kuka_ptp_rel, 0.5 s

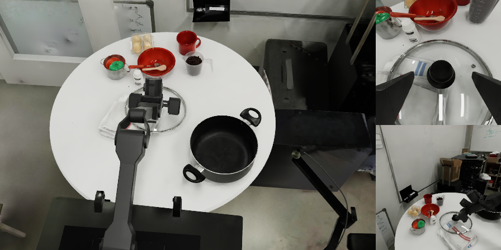R joints 1 159 108 6 -4 3, 633 25 97, 69 9 -71, 4 -100 -9, 86. Camera -208 -197 1266, 54 6 -84, 12 -99 0

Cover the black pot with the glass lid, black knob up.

PTP_REL {A1 0.18, A2 6.02, A3 8.24, A4 -2.18, A5 -0.49, A6 0.33}
GRIP(67.6)
